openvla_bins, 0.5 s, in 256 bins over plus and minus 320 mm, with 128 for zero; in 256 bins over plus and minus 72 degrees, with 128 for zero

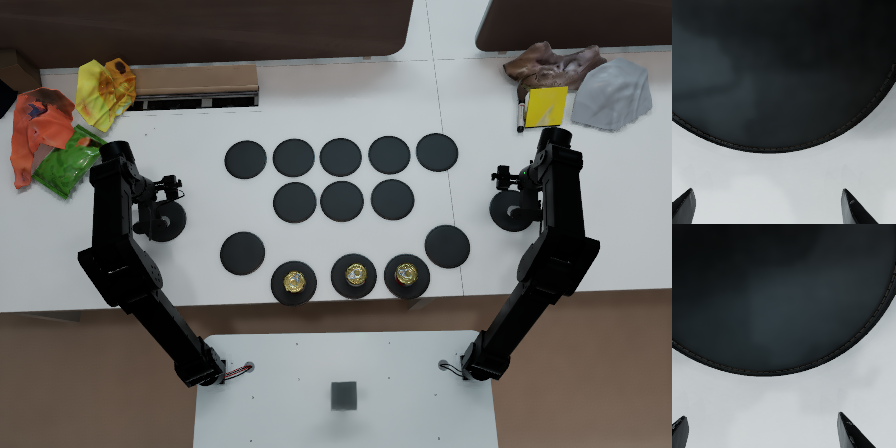R 459 -101 1134, 4 9 99, -99 -9 4, 68. L -455 -74 1139, -2 10 99, -99 16 -3, 69. Camera 1098, -1 -30 -95

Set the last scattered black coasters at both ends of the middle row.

128 131 138 128 128 128 198 128 131 137 128 128 128 197
